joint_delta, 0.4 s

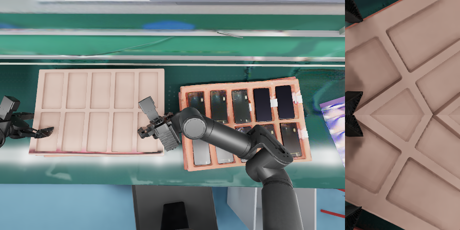R joints -45 -23 60 -101 -117 52 -73, 396 37 103, 27 24 -93, 44 -89 -11, 108. L joints -60 76 -74 -80 43 40 -49, 438 503 102, 21 -29 -93, -60 -79 11, 108. Camera 301 -31 930, 14 -2 -99, -10 -100 0

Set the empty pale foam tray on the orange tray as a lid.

R515401471418470520528500 L502526516354593576600500
